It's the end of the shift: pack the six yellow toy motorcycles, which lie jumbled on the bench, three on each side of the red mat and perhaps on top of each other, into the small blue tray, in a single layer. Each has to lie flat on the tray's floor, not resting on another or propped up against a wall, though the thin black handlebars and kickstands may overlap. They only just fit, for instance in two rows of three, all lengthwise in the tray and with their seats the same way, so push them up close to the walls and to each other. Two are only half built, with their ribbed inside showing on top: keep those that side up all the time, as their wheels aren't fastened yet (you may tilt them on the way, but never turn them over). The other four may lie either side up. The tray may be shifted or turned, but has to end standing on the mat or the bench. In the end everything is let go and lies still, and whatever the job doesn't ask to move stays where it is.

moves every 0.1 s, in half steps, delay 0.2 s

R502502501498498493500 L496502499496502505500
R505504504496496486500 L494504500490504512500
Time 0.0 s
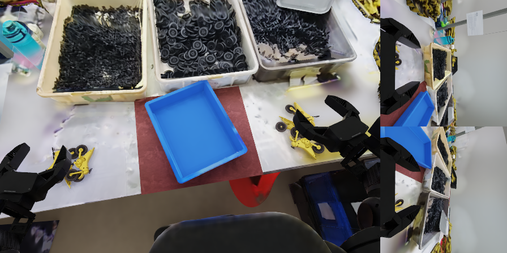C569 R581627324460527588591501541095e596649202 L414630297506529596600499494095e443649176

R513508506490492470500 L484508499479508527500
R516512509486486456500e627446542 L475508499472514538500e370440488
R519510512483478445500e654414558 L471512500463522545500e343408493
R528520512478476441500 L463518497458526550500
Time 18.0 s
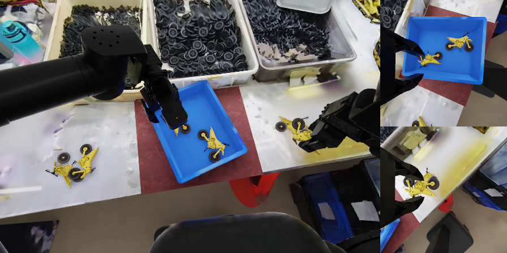C569 R587655307505599514441514421051e633562263 L479655322502600498411501454060e418564269

R374502544495516503490 L371500434496526507500
R370500545495516503490 L371500434496528505500
R367500548498516501490 L372502432496528505500
R364500549498516501490 L373506435496528505500
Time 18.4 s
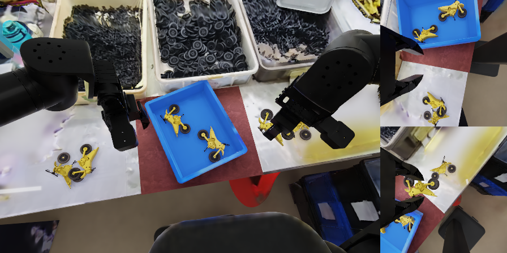C569 R561655315504600508430509429051e609547281 L452655308497600496404496474062e404564256

R365500547497516503490 L379520437494526505500
R364500549497516503490 L382534442494524505500
R364500549497516503490 L407544454496518505500
R364500549497516503490 L433546465497512503500
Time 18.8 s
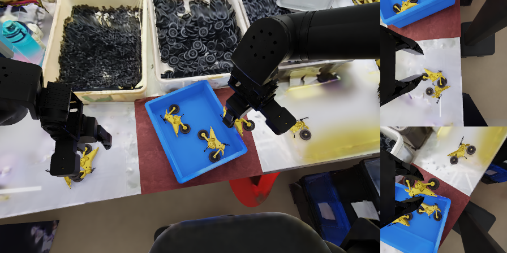C569 R532655323503600504422505437051e582546292 L425659295491599494401491495062e394567243

R385500543499514502490 L467534478496508499500
R406500536499512502490e428564518 L488518492
R441498524499508502490e470558518 L498506499
R463502512499506504490
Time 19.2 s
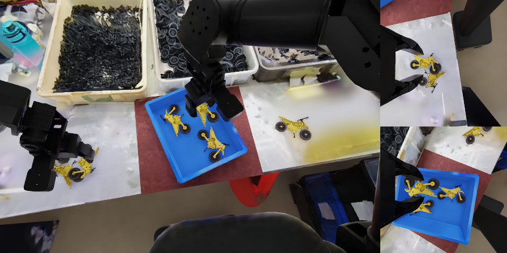C569 R509655331503600502416504445051e562553296 L416666290490599493401490501062e391571239

R480498504
R491498503
R498498501
hold
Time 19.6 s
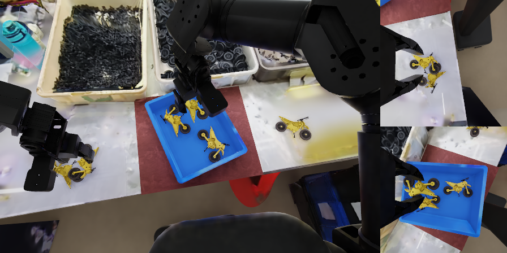C569 R504655333502600501415502448051e558559298 L416666290490599493401490501062e391572239

hold
R498498501
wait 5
R501512502 L506504502498506499500
R503524505 L511508503496510499500
R505544506 L509520505496510499500
R505556506502502499490e516556517 L504534501496508499500
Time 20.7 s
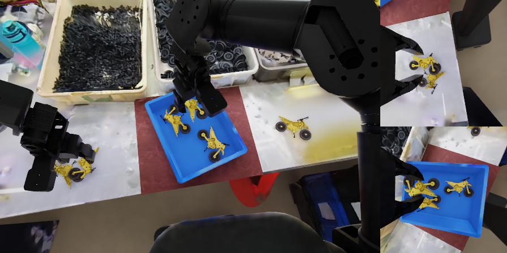C569 R504657333502600501415502447051e559561298 L417667290490599492401491505062e391572240

R504562501e520564518 L501536498
R498562493 L499534498
R499544498 L498520499
R500530500 L500510500
